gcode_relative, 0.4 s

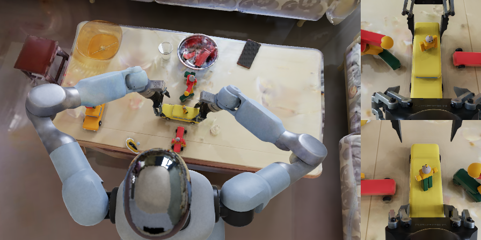R 434 -117 47, 9 44 -89, 98 -20 0, 64. L 461 9 76, -7 -39 -92, -98 19 -1, 102. Camera -12 -42 1298, 31 -1 -95, -2 -100 0

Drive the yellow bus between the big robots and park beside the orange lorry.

T1 G91 G1 X0.6 Y8.1 Z-0.4 A-0.3 B-0.2 C-0.9 S59.8
T2 G91 G1 X0.4 Y-3.2 Z-4.5 A-0.1 B-0.2 C-0.9 S103.2
